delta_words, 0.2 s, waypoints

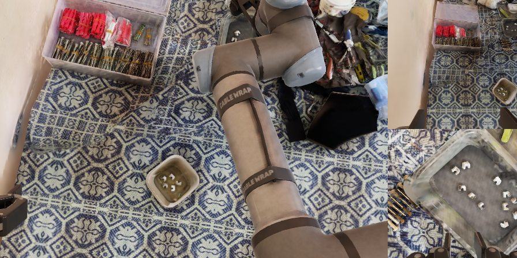R 156 1104 427, 0 100 0, 79 0 61, 31. L -284 712 80, 8 88 47, 99 -1 -14, 87. Camera 1161, 0 98 22, 100 0 0

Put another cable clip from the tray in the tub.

R right 22 down 17 away 25 tipaway 0 open 1
